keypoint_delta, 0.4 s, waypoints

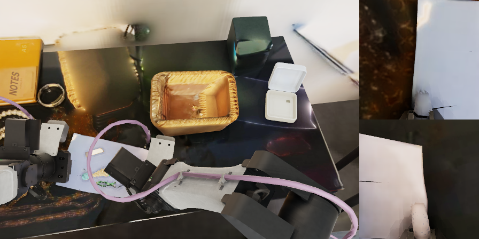R -23 818 269, -5 89 46, 99 11 -12, 9. L -236 816 296, 18 88 44, 98 -13 -13, 8. Camera 834, 4 89 45, 100 -5 0

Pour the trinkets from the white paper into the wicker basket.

R491467503504501499495500500 L509467501494502497502501496
